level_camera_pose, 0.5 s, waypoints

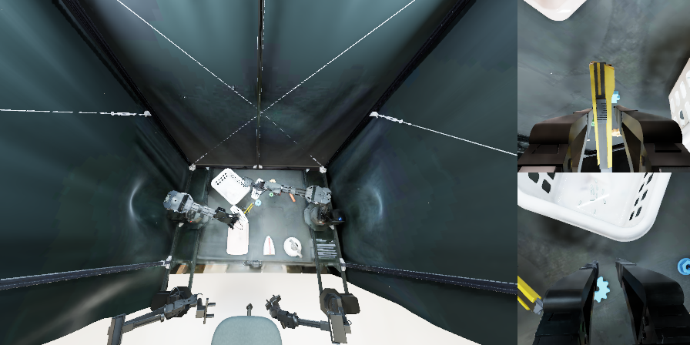R -34 1105 394, -46 88 14, 34 2 94, 16. L -68 1152 260, 41 82 40, -70 0 71, 20. Camera 1259, 1 89 45, 100 -2 0
R492776348454588514534502594016 L483788315541582540430500571020

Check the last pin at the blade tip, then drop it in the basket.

R537798335470593520558501581016 L483788315541582540430500571000
